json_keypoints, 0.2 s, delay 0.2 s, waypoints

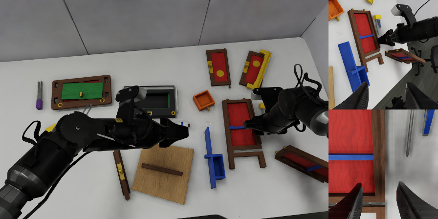R 343 -304 59, 0 0 -100, -3 -100 0, 36. L 306 -34 252, 12 -81 -57, -27 -58 77, 39. Camera 156 6 760, 37 -4 -93, -9 -100 1
{"right": {"points": [343.5, -303.8, 178.8, 344.2, -276.0, 58.7, 342.3, -332.4, 58.9]}, "left": {"points": [290.9, 63.4, 320.5, 297.7, -51.1, 274.7, 313.5, -17.1, 229.6]}}

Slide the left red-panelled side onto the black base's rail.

{"right": {"points": [341.2, -307.3, 148.2, 341.9, -279.7, 28.3, 340.0, -334.8, 28.2]}, "left": {"points": [291.4, 64.0, 319.2, 297.2, -51.2, 274.5, 313.0, -17.1, 228.4]}}
